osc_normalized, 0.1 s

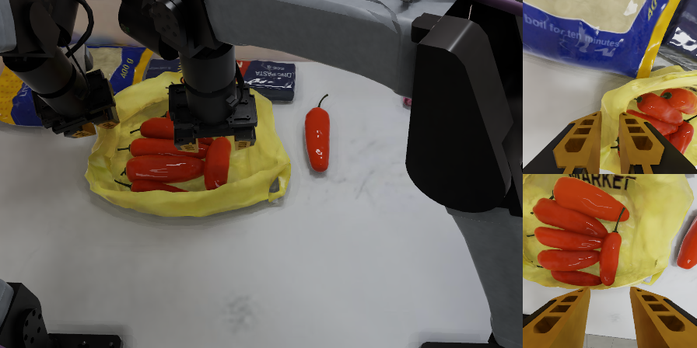R 271 77 103, 8 5 -100, 12 -99 -4, 46. L 332 265 62, 24 -5 -97, 34 -93 13, 17. Camera -81 5 570, 54 2 -84, 2 -100 -1

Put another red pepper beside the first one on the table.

[0.002, 0.000, 0.005, 0.007, -0.004, -0.005, 0.02, 0.000, 0.000, 0.000, 0.000, 0.000, 0.000, 0.81]
